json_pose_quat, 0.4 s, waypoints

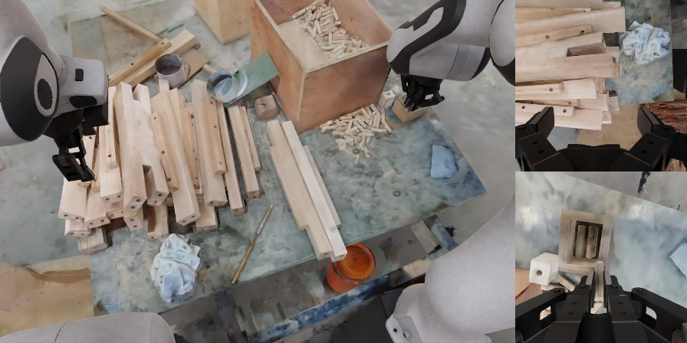R 503 -436 80, 1 0 -100, -92 -39 -1, 8. L 337 299 315, 2 0 -100, -100 1 -2, 85. Camera -67 72 882, 48 -8 -87, -18 -98 -1
{"right": {"position": [0.503, -0.436, 0.080], "rotation": [0.003, -0.833, 0.553, -0.002], "gripper": 0.008}, "left": {"position": [0.337, 0.299, 0.315], "rotation": [0.010, -0.705, 0.709, -0.007], "gripper": 0.085}}

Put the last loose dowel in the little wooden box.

{"right": {"position": [0.532, -0.463, 0.072], "rotation": [0.001, -0.793, 0.609, 0.001], "gripper": 0.002}}
